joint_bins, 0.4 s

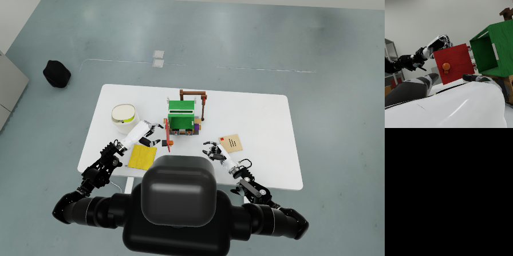R joints 4 -35 42 104 -45 -7 13, 343 -83 93, 21 92 34, 95 -12 -28, 38, tips -25 132 202, -32 184 214, -39 127 163, -60 130 156, -82 134 150. L joints -1 36 -71 -103 101 3 -20, 367 126 171, 1 -93 -37, 78 -22 58, 54, tips 28 106 189, 28 193 198, 37 127 148, 58 132 141, 79 136 135. Camera -81 -48 1099, 47 2 -88, 4 -100 -1

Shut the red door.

122 122 132 130 133 129 133 118 128 128 128 128 128 128 128 128 128 128 128 128 128 128 128 117 137 133 118 155 127 141 167 128 128 128 128 128 128 128 128 128 128 128 128 128 128 128
